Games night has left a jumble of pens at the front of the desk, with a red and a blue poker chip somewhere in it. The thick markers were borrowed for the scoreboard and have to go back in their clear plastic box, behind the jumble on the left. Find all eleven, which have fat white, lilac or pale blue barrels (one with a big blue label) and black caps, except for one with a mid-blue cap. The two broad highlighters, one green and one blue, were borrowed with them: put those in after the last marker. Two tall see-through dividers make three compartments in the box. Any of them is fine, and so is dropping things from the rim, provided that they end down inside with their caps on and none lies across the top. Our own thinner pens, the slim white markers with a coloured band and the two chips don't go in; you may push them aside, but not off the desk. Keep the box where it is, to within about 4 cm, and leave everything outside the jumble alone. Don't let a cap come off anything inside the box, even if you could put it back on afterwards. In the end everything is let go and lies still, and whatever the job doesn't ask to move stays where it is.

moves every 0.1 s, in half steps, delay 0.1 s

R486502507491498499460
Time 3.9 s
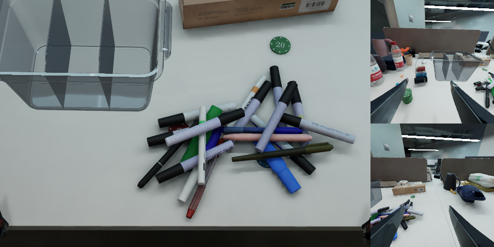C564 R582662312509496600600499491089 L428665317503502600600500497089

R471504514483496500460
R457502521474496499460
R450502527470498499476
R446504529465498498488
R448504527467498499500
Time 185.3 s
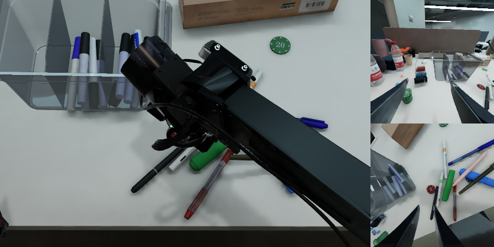C564 R506682341502591541578524442030 L428665317503502600600500497089

R525522485492516490500
R523522487492512490500
R525520488492512490500
R525520488492512490500
R525518488495512489500
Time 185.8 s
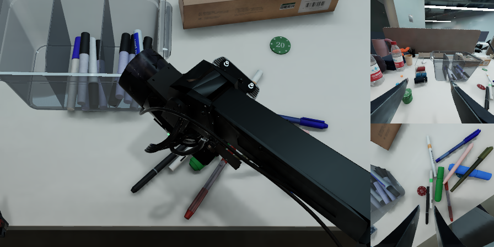C564 R510687338511593535572517432030 L428665317503502600600500497089

R522516489495510489500
R521514490495510489500
R522516489492508490500
R520512489494508491500
R517506492497506493500
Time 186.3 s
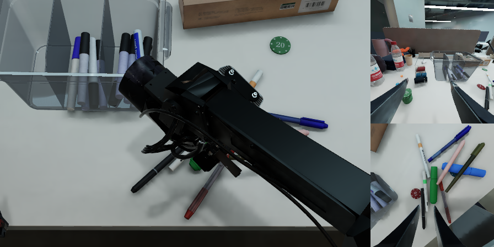C564 R512691337516594531567512427030 L428665317503502600600500497089

R513502495497502493500
R512502496499502494500
R513502495499500494500
R512500496499500494500
R509500497
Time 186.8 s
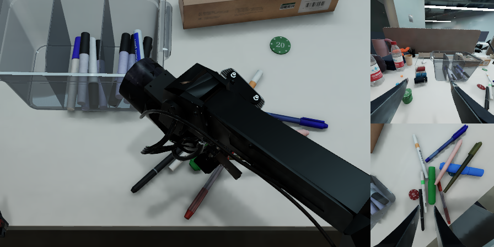C564 R513691336518594530566511426030 L428665317503502600600500497089

R507498497
R504498501
hold
hold
hold
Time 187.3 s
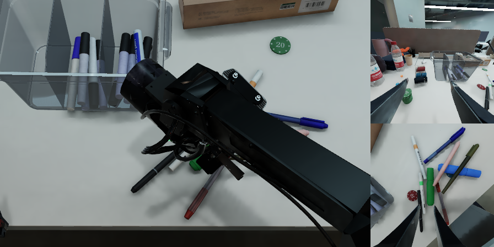C564 R514692336519594530566510426030 L428665317503502600600500497089

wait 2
R499526497503500502500
R501554496504502505500
R498568506505502506500
R496566519505500506500
R499554523504500505500
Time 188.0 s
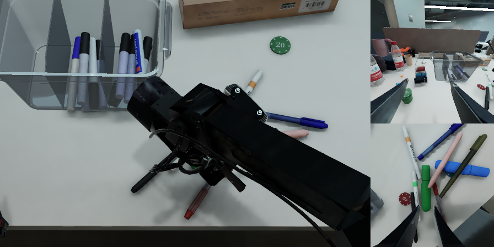C564 R515700335518593531566512426030 L428665317503502600600500497089

R501548520
R499532512
R495522507
R495514504
R496512502
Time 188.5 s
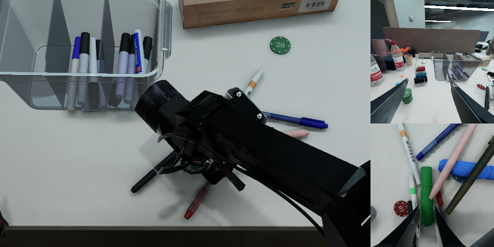C564 R516707339518593533565514425030 L428665317503502600600500497089

R497510501499500502481
R496510499499500502481
R496508499499500502489
R497508498499500502493
R497508498499500502493
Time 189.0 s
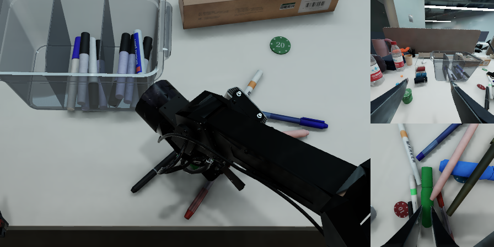C564 R516708339517593533565514426019 L428665317503502600600500497089

R497508498499500502493
R497498498
R495490497
R495472494
R494456491499498502504
R492438494503490507500
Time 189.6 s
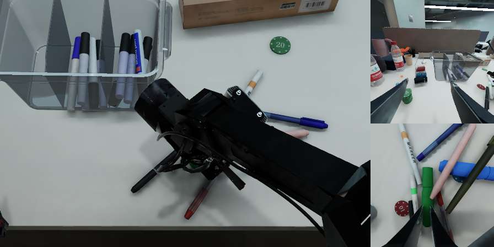C564 R516706339518593532566513426016 L428665317503502600600500497089

R488428499504482512500
R488428504506472516500
R487434505506468519514
R500500500500500500500
R500500500500500500494
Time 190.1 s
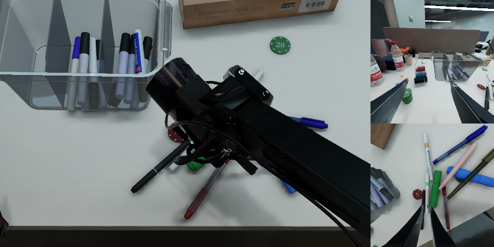C564 R514691339504593538573523436021 L428665317503502600600500497089

R502502494498498499487
R498486499502496504492
R496490502
R496496502
R496496502
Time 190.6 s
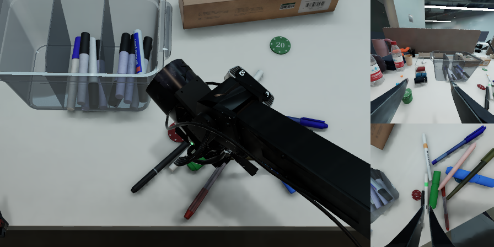C564 R515692339505593537574521436012 L428665317503502600600500497089

R497496501
R496484492498506499519
R496474485496512495519
R498488482494518491511
R504512483492520487500
R506520487492520487500
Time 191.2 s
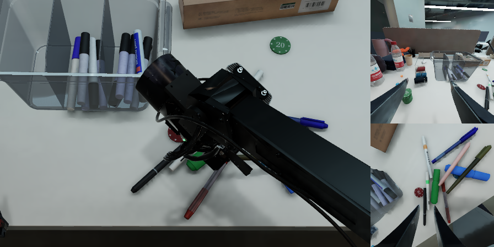C564 R513689337509593535570519431030 L428665317503502600600500497089

R506510495497512491500
R505504496501506496500
R506502499
R503502499
hold
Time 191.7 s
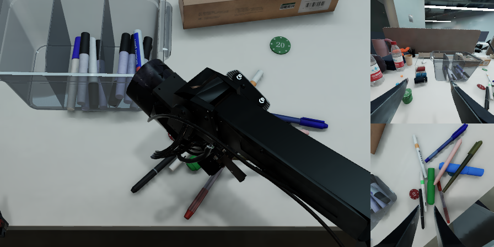C564 R513691336514594532566515426030 L428665317503502600600500497089

hold
R490524493494502491500
R477548487486502485500
R482570488483502486500
R495574494486502488500
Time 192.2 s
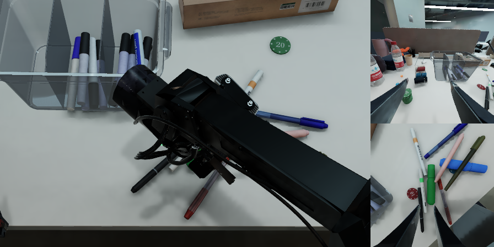C564 R511696335520594528566508425030 L428665317503502600600500497089

R503556502493502495500
R504542508
R504526508
R504522505
R503514499
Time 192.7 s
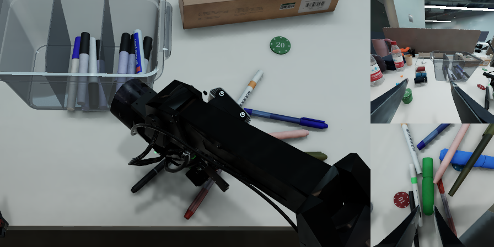C564 R511706336523594525565504424030 L428665317503502600600500497089

R501510498
R499506497497498501481
R502506497497500501481
R502506497497500501488
R499506497
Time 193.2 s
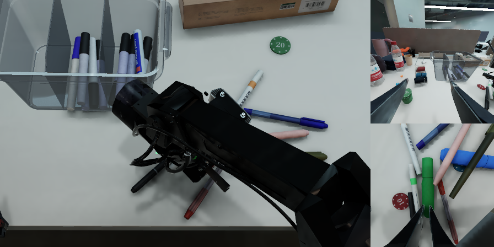C564 R512707336523594525565504424013 L428665317503502600600500497089

R499506497
R499504497
R498504499
R498496496
R496486495
R496468495
R496452495
R498434496505490503500
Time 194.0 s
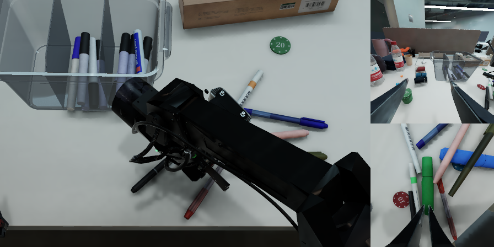C564 R511705336523595523565503424011 L428665317503502600600500497089

R498422496507482507500
R497422498511472512500
R498430499511466515500
R496436502512464518500
R494434508514464519500
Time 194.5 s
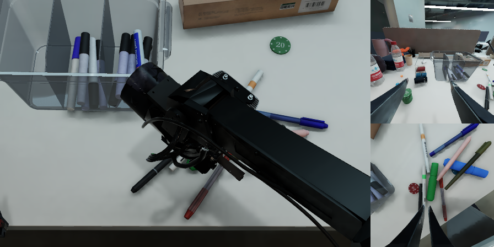C564 R510690334509595531576513437011 L428665317503502600600500497089

R494434508514464519500
R494436505515462517500
R495456504509476511500
R495478504507488505500
R496492502
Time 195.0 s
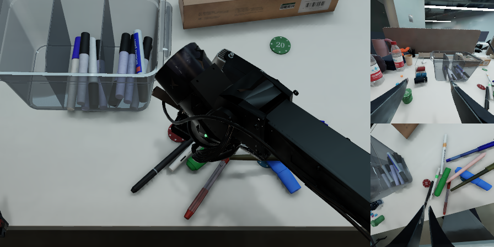C564 R510679335490592538586527457011 L428665317503502600600500497089

R498492503
R498490503
R498490503
R498492503
R499492502
R499494502
hold
